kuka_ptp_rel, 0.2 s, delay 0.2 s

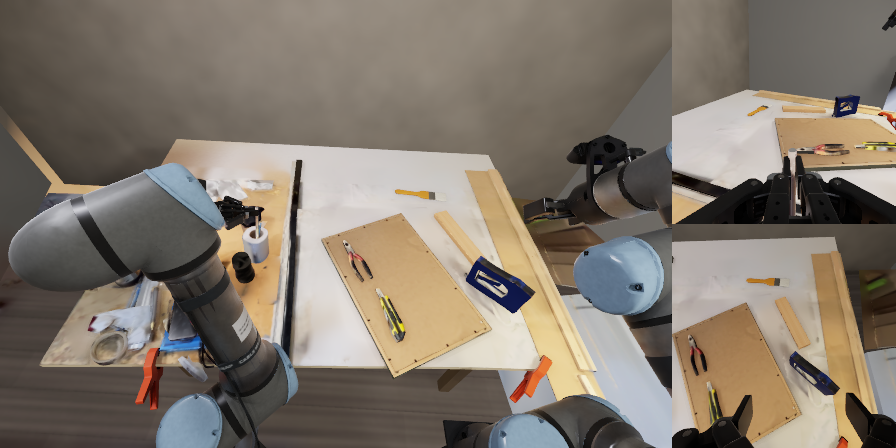R joints -72 -53 -112 -78 81 15, 372 -370 429, 48 -1 -88, 0 -100 1, 88. L joints -48 -112 -102 -117 28 -211, 562 315 202, 29 -93 -23, -95 -32 7, 8. Camera -86 56 899, 66 1 -75, 5 -100 3

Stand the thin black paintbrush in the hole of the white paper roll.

L: PTP_REL {A1 0.20, A2 -0.87, A3 -0.72, A4 1.42, A5 0.17, A6 0.20}
L: GRIP(0.0)
